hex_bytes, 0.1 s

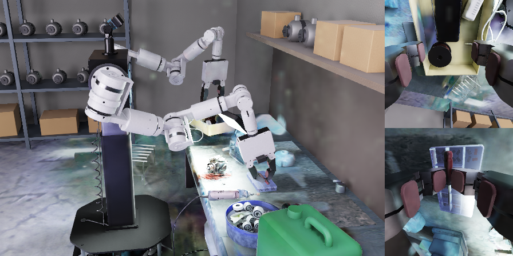R 354 870 1660, 29 93 24, -94 32 -8, 16. L 119 678 2289, -6 99 13, -89 0 -45, 102. Camera 914, 0 34 94, 100 0 0

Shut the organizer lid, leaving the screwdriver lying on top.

7EC80E8117FC7F0809D8C800800800800800800014
